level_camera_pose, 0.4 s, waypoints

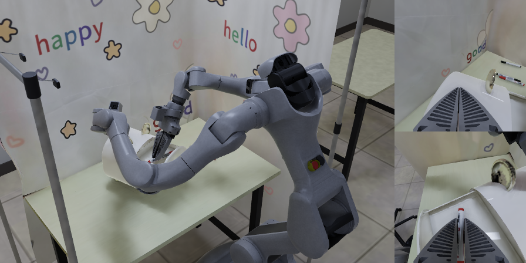R -170 1137 1479, -37 83 -41, -59 13 79, 13. L -311 1081 1582, 9 66 75, 99 0 -12, 0. Camera 1332, 0 56 83, 100 0 0
R457784620463583459441513579013 L422770645509566575599500488000

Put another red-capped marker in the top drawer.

R457786619463583458440513579000
